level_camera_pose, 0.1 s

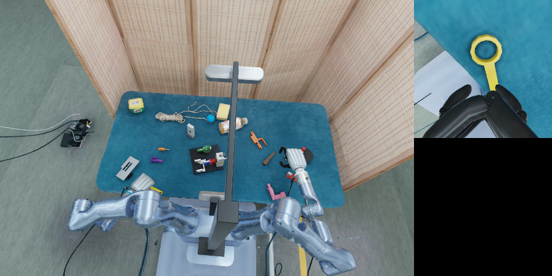R 393 1100 479, -68 68 27, -1 -37 93, 38, tips -33 97 115, -52 126 135, -52 87 95, -55 85 65, -70 83 53. L -290 1252 362, 23 97 -9, 63 -8 77, 33, tips 22 98 118, 45 121 139, 38 76 82, 48 74 63, 62 70 51. Camera 1297, 2 88 47, 100 -2 0
R598775370432568527499463593038t500500500i500500500m500500500r500500500l500500500 L427813340523597491563492577033t500500500i500500500m500500500r500500500l500500500

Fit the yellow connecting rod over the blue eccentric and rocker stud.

R598775370432568527499463593044t500500499 L429814341523597491563492577031
